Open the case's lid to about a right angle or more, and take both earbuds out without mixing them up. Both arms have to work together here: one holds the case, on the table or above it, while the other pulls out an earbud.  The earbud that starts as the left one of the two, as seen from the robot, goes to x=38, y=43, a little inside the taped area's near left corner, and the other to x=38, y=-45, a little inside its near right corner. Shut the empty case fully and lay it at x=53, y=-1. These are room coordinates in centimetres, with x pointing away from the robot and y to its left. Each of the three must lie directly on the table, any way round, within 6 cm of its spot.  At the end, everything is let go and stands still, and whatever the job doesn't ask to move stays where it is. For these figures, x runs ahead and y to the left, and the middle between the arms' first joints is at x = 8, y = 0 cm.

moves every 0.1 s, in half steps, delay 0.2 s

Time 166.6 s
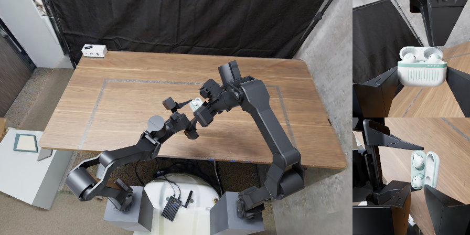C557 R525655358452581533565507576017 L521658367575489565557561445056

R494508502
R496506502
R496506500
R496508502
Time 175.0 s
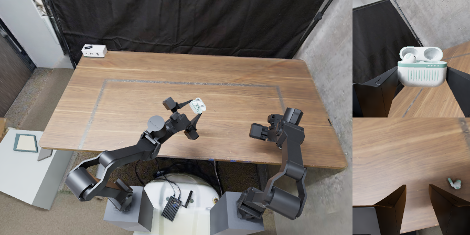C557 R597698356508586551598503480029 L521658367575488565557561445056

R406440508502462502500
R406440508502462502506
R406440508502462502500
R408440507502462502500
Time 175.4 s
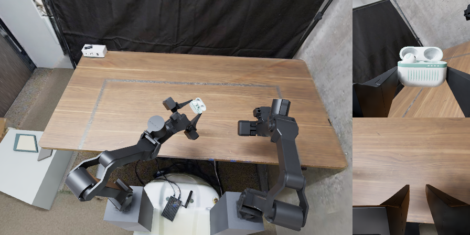C557 R578686357494585552600504506016 L521658367575488565557561445056

R406442508502460502500
R406440508504460502500
R406442508502462502500
R406440508502462502500
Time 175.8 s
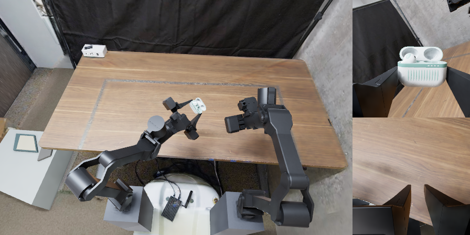C557 R562675358480584550595505530017 L521658367575488565557561445056

R406440508502464504500
R406438508502464504500
R408442505502464502500
R408440507502466502500
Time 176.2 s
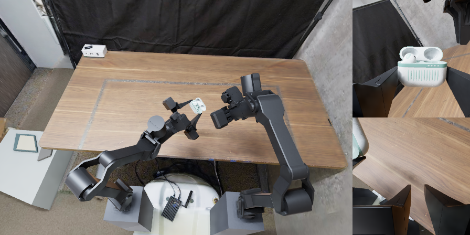C557 R544663360466583544584506553017 L521658367575488565557561445056

R408442507502468502500
R406440508502468504500
R444464504500480502500
R482488501500494500500
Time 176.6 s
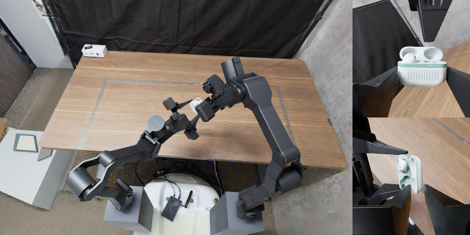C557 R526652361455582536570507572017 L521658367575488565557561445056

hold
hold
hold
hold
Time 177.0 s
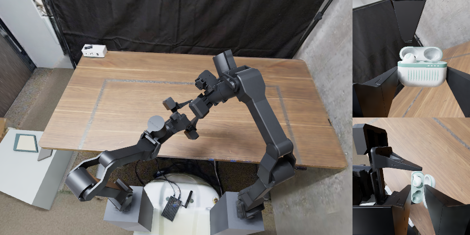C557 R521649361453582533565507576017 L521658367575488565557561445056

R498506502
R496510502
R494510504
R494506502
R494506502
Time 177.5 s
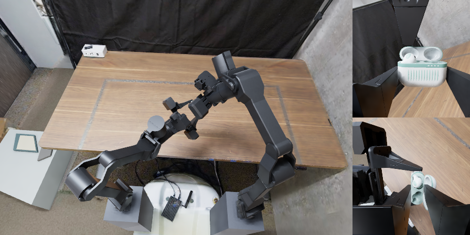C557 R520650362453582533565507576017 L521658367575488565557561445056

R494508504
R496506504
R496506502
R496506502
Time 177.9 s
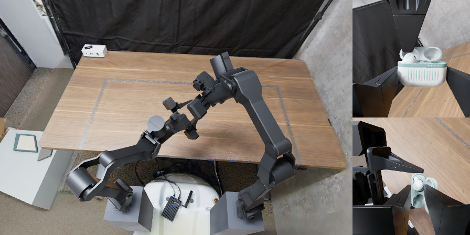C557 R520651362453582533565507576017 L521658367575488565557561445056

R496506502
R496508502
R496508502
R496508502
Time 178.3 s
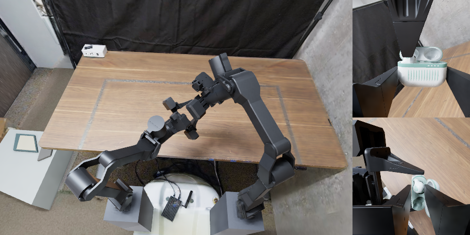C557 R519652363453582533565507576017 L521658367575488565557561445056

R494506504
R496506502
R498504500
hold
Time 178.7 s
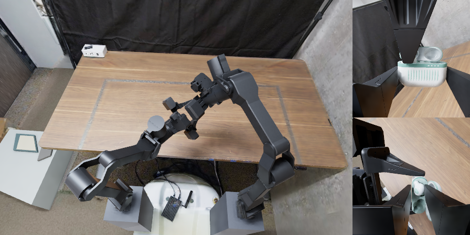C557 R518654363453582534565506576017 L521658367575489565557561445056

hold
hold
R500500500500500500492
R502500500500500500492
hold
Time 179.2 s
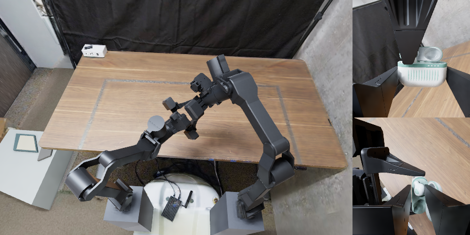C557 R518654363453582534565506575015 L521659367575489565557561445056

hold
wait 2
R504492498
R510484495
R527458482
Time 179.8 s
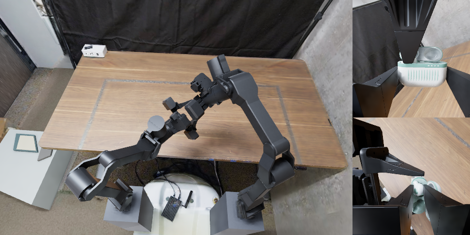C557 R518654363453582534566506575011 L521658367575489565557561445056

R538434473
R527452482
R510482495
hold
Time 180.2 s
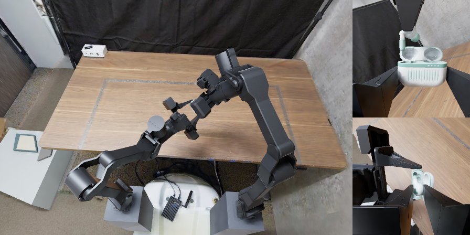C557 R523645360453582533565507575011 L522658367575488565557561445056

hold
hold
R511502509
R519502517
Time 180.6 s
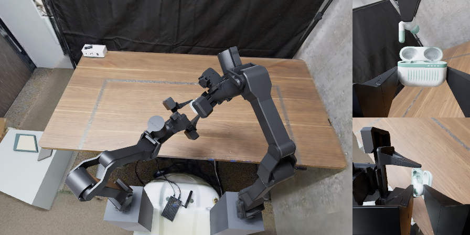C557 R523645359453582533565507576011 L521658367575488565557561445056

R524504522
R522504520
R520504518
R514508519
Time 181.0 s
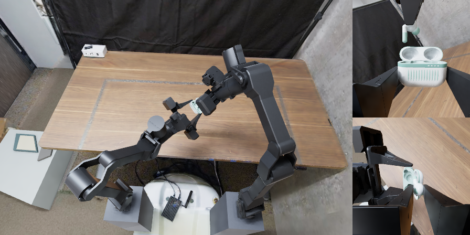C557 R527645363453581534565507575011 L521658367575488565557561445056

R512516521
R510520523
R510518521
R499520516
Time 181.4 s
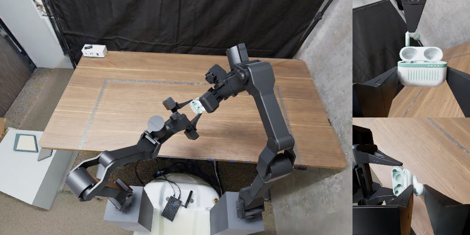C557 R530647366453581533565507575011 L521658367575488565557561445056

R491524511
R487526509
R489526511
R489526511
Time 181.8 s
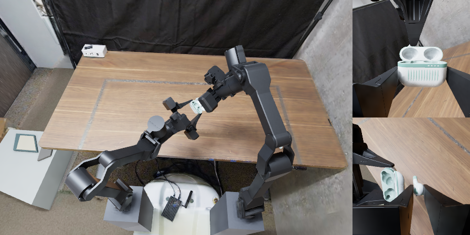C557 R529653370453582533565507576011 L521658367575488565557561445056

R489524509
R489524509
R493516507
R496504498
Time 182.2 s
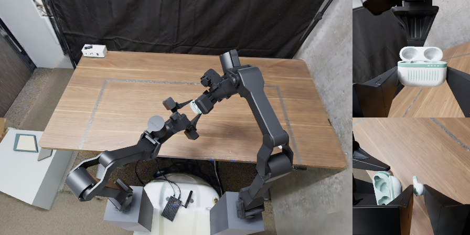C557 R526658372453582533565507576011 L521658367575488565557561445056

R495496492
R497492488
R495488482
R492488481
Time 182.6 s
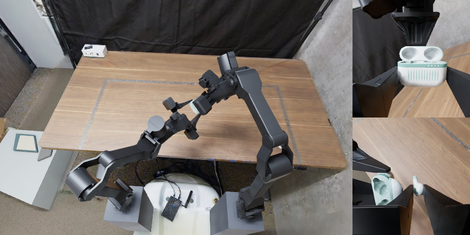C557 R526658371453582534565506575011 L521658367575488565557561445056

R492490481
R493494485
R493494487
R497494492
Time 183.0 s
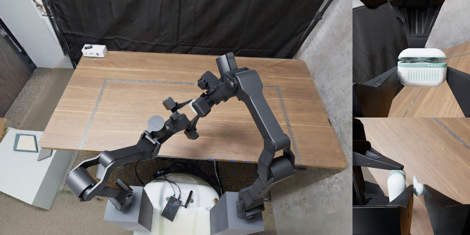C557 R524656367453581533565507576011 L521658367575488565557561445056

R502492496
R525472484510508501500
R546452472518518503500
R556442467522522504500
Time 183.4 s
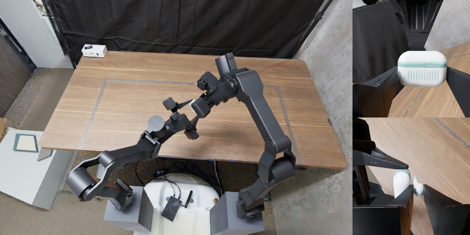C557 R525654365453581535566506575011 L521658367575488565557561445056

R555440465524522504500
R534466479514514501500
R514488495506506500500
hold
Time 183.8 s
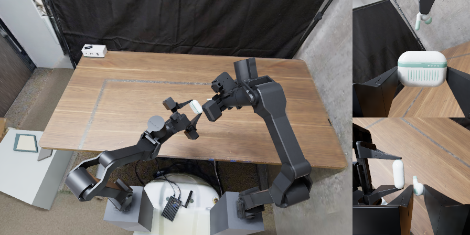C557 R535643359458573553576496565011 L521658367575488565557561445056

hold
hold
hold
hold
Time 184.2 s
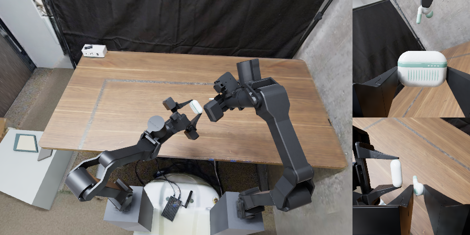C557 R535643359458573553576496565011 L521658367575488565557561445056

L502502504
L505508510496500502490
L510512519490498503490
L517518531482498505490
L519528539479498508490
L522534546475496508490
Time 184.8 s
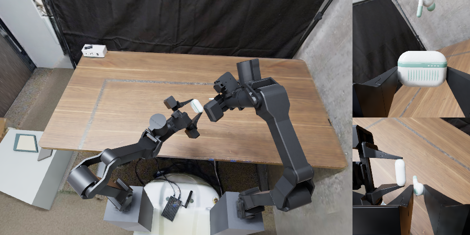C557 R535643359458573553576496565011 L523661370575494566556558441056

L522542550469494511490
L523546556465492513490
L523554556463490513490
L519560557461488513490
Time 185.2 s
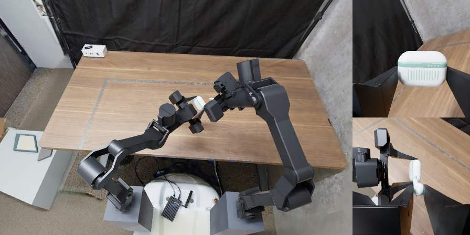C557 R535643359458573553576496565011 L527668379573510568555551433056

L514564555459488513490
L510568553457486515490
L504572550455484516490
L500572544455484516490
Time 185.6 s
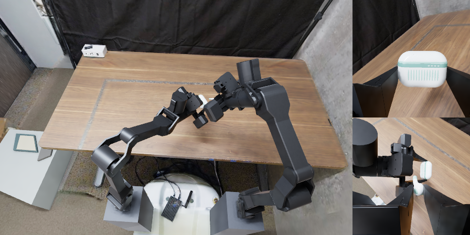C557 R535643359458573553576496565011 L530681390565536567556536426056

L495572539455482516490
L491570533457480517490
L486570525457480517490
L482566520459480517490
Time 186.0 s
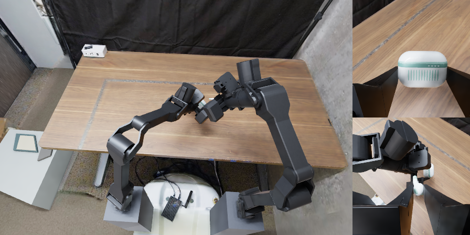C557 R535643359458573553576496565011 L529698399549565557564518425056

L477562514461482517490
L477558508465482517490
L474552502467482517490
L472546500471482516490
